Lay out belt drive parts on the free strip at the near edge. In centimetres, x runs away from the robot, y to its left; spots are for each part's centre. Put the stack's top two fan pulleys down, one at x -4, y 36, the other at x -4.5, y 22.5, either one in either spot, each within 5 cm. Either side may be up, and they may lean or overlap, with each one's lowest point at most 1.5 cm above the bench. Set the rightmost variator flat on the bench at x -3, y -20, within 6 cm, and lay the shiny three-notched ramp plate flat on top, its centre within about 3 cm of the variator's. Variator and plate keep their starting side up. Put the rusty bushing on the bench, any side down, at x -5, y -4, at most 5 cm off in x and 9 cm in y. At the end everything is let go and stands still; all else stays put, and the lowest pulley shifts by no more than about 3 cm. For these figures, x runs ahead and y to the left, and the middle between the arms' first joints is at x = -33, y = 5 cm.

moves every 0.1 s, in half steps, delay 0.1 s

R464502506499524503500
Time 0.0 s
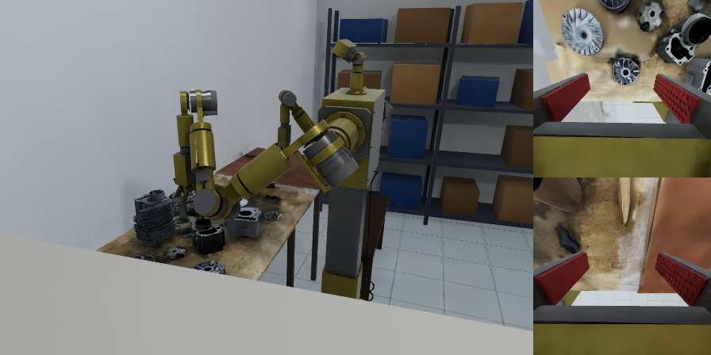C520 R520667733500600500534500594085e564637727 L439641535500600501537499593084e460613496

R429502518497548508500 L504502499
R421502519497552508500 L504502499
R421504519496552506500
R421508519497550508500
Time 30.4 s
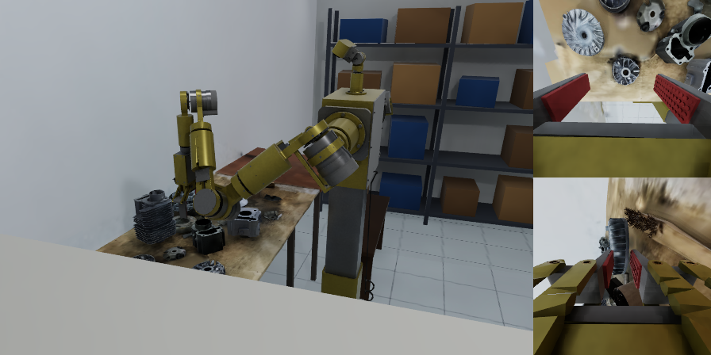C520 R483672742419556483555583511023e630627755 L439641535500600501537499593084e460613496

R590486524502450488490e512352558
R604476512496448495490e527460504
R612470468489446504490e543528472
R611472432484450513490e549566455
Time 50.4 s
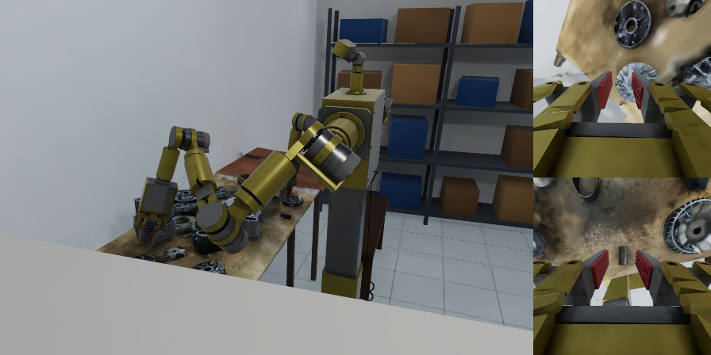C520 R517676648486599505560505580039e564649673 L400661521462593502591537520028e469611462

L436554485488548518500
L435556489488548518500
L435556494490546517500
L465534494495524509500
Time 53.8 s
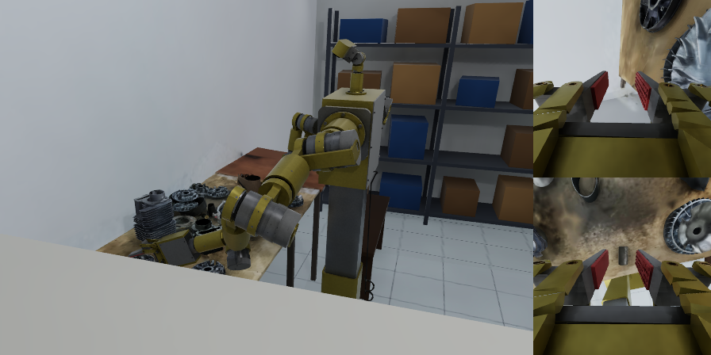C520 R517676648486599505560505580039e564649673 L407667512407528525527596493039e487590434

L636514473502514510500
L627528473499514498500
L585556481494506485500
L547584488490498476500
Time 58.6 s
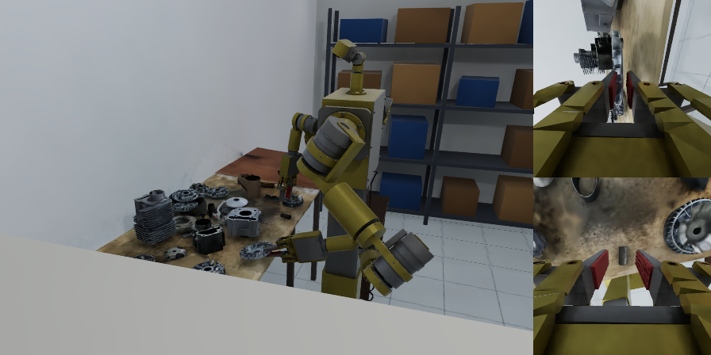C520 R517676648486599505560505580039e564649673 L500686558414534538531594485013e569639449

L500536565497500493490e565512566
L498530538
L500522526
L500512515e521498520
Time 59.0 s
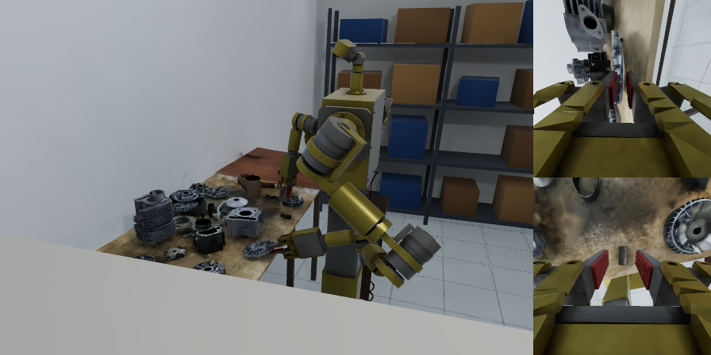C520 R517676648486599505560505580039e564649673 L500692568415537538534593484013e578643461

Le520492507
L500502496
hold
hold
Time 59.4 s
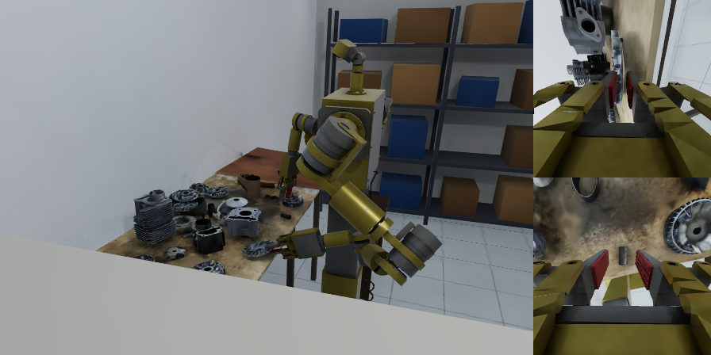C520 R517676648486599505560505580039e564649673 L500692569415537538533593484013e580642462

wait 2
L502500499502500499518
L504500499500500500518
L509500496500500500516e526484505
L515500494500500500505e531478503
L530500484
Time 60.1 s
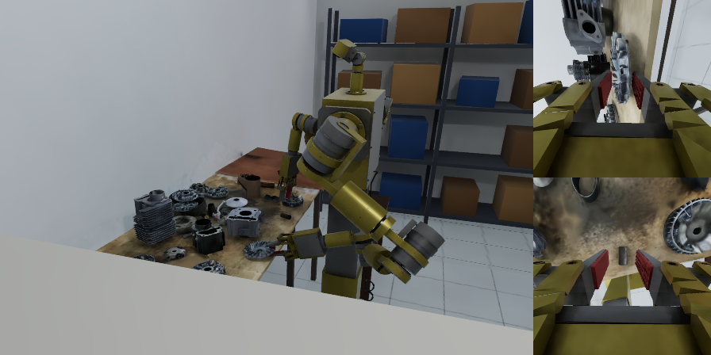C520 R517676648486599505560505580039e564649673 L501692568415537538533593484029e583640461

L545496478
L529460475
L507426474
L502454484e521466483
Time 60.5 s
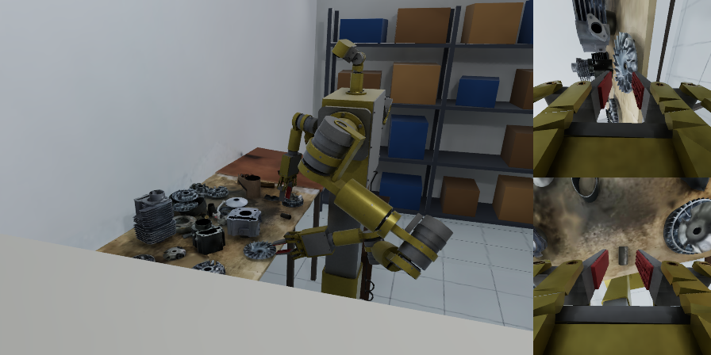C520 R517676648486599505560505580039e564649673 L506683563415537538533593484029e586635458

L503492497e514484498
hold
hold
hold
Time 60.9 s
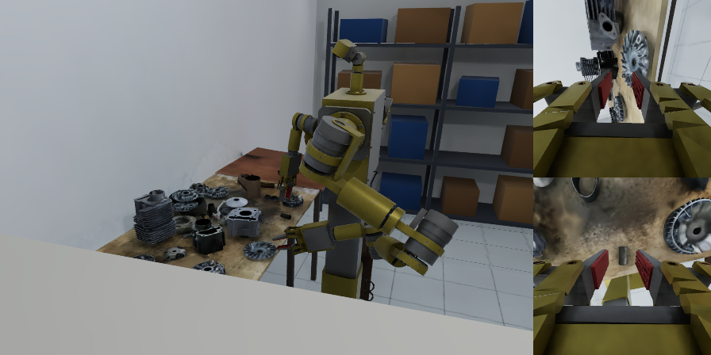C520 R517676648486599505560505580039e564649673 L507682563415537538533593484029e586630453

L475500448502498499511
L447498396503496501511
L441498386499498503508
L442498388
L443496385501498502500e373454409
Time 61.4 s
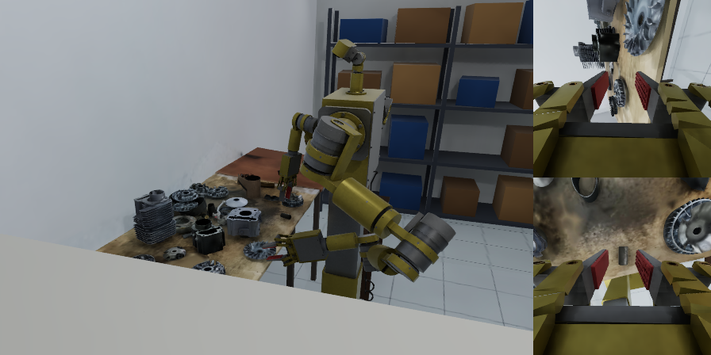C520 R517676648486599505560505580039e564649673 L496681542414536536533593486039e574625440

L443496385e349454419
L436498394499502503500
L429500399499500503500e345440459
L414502414e331446486
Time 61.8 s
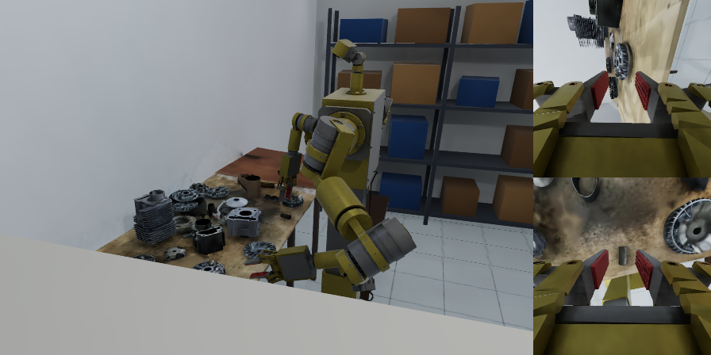C520 R517676648486599505560505580039e564649673 L480681514412534534532594488039e535613425

L401504426497500499500
L387504459496500495500
L376506485498500494500e324446556
L361502504499502496500
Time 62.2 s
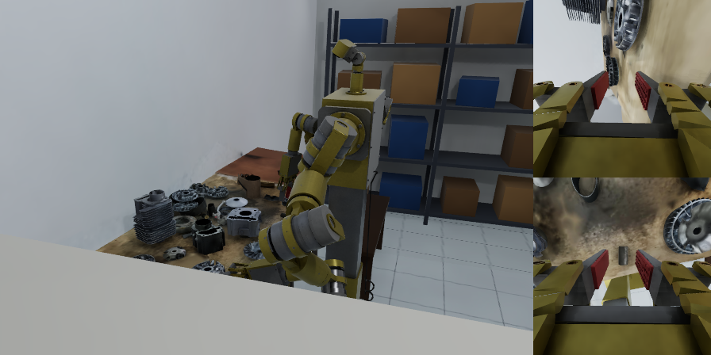C520 R517676648486599505560505580039e564649673 L456683503413538532536593488039e501601429

L366504515497502497500
L380506518496500495500
L392510520494496491500
L440504511498496494500
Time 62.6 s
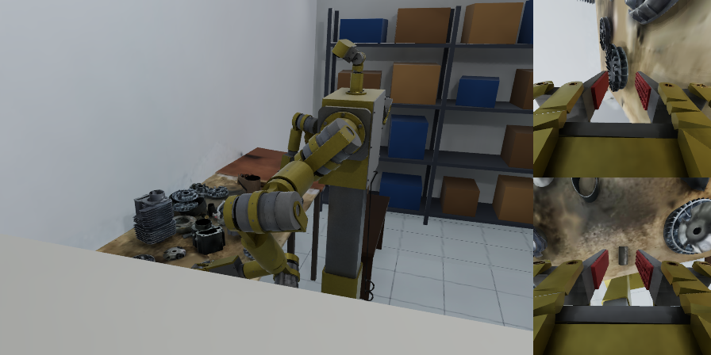C520 R517676648486599505560505580039e564649673 L431687506416545530542589485039e487591434

L483492505
L500500500
hold
hold
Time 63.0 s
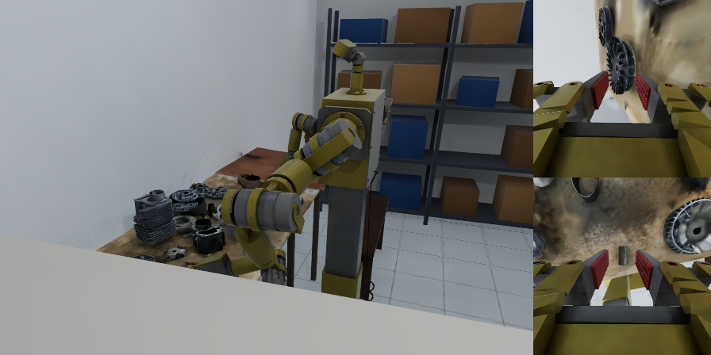C520 R517676648486599505560505580039e564649673 L428686507415545529542589486039e487590434

L483508507
L468516513
L466514512
L471514509
L483506505
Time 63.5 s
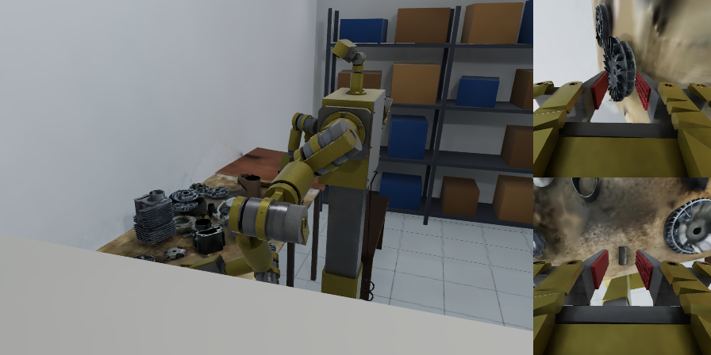C520 R517676648486599505560505580039e564649673 L422690509416545530543589485039e490593432

L496500500
hold
hold
L500500500498502501461
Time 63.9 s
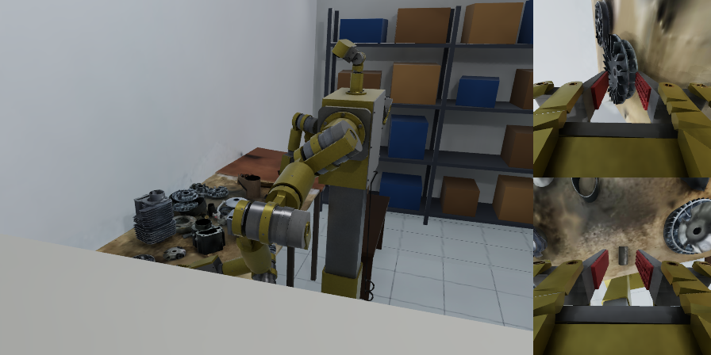C520 R517676648486599505560505580039e564649673 L422690509416545530543589486039e491594432

L500500500498502501461
L500500500500500500474
L500500500500500500488
L500500500500500500489
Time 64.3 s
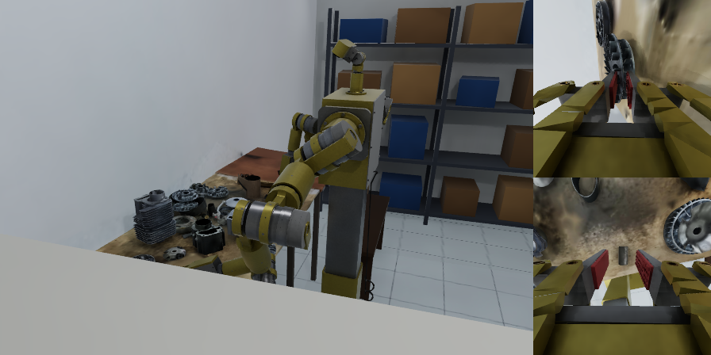C520 R517676648486599505560505580039e564649673 L421689509416545530542590485012e491594432

L500500500500500500489
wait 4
L506470498504502511490
L513442495507502523490
L553456487506502519490
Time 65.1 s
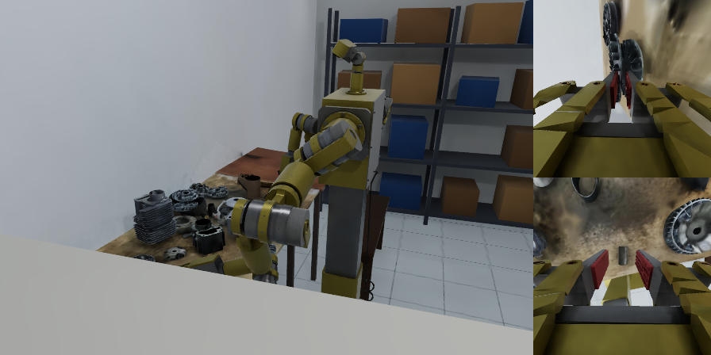C520 R517676648486599505560505580039e564649673 L422683509412536531534593488011e491595432

L586470483506504515490
L611488477504504509490
L624498472
L628500475
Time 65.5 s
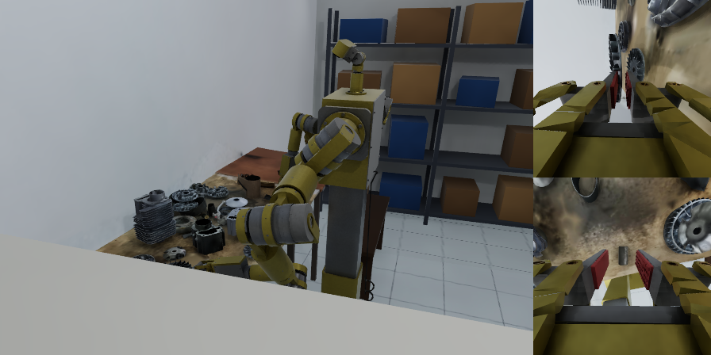C520 R517676648486599505560505580039e564649673 L444678503410527534525596490010e496600430

L628502476
L629502493499498496491
L627506511
L609510540500496496490e643554479
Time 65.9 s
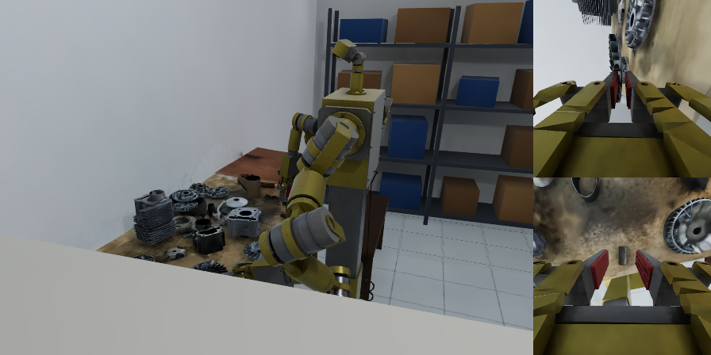C520 R517676648486599505560505580039e564649673 L471677503410528534526596489010e513610427

L593514564500494494490e663556493
L567516581500492496490
L549520601500492496491
L537520604500492496490
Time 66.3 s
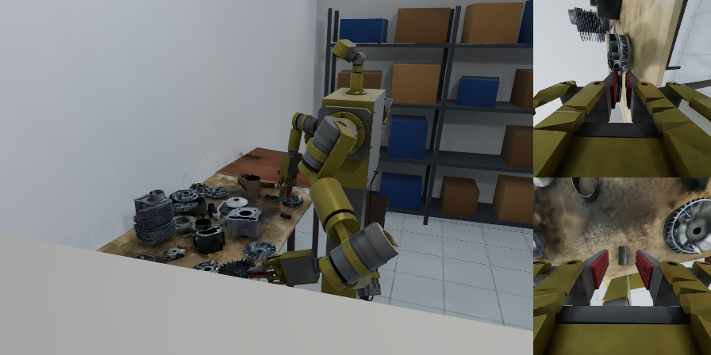C520 R517676648486599505560505580039e564649673 L488682521410532530530595488010e543623430

L531524599500494496491e628560571
L509532576500496494491e597540560
L489542552499496492491
L485536532
